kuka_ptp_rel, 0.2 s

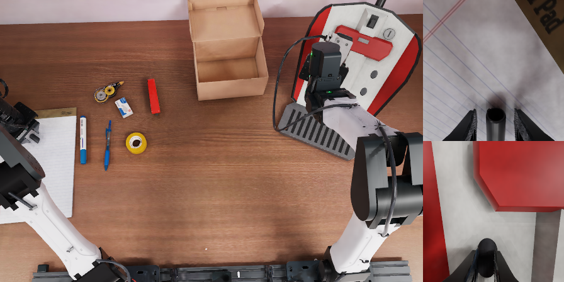R joints 3 111 67 9 24 17, 525 -286 129, 78 -35 -52, -43 -90 -2, 13. L joints 34 141 117 -70 1 -20, 380 509 19, -4 -5 -100, 81 -58 -1, 29. Camera 18 25 913, 35 -1 -94, -3 -100 0

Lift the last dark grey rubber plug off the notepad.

R: PTP_REL {A1 -0.06, A2 0.19, A3 0.48, A4 -0.31, A5 -0.03, A6 -0.06}
R: GRIP(0.0)
L: PTP_REL {A1 0.02, A2 -0.02, A3 -0.03, A4 0.07, A5 0.00, A6 0.00}
L: GRIP(27.7)
